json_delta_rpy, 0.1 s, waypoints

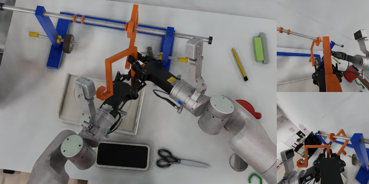R 451 62 215, 53 83 -17, 64 -53 -56, 20. L 419 64 174, 90 -41 -14, -31 -84 44, 14. Camera 129 14 1100, 25 3 -97, 13 -99 0

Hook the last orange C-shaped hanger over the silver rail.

{"right": {"position": {"x": -7.6, "y": -12.7, "z": 1.3}, "rotation": {"roll": -0.5, "pitch": 0.2, "yaw": -0.2}, "grip": 0.28}, "left": {"rotation": {"roll": 0.0, "pitch": -0.5, "yaw": 0.4}, "grip": 0.00}}
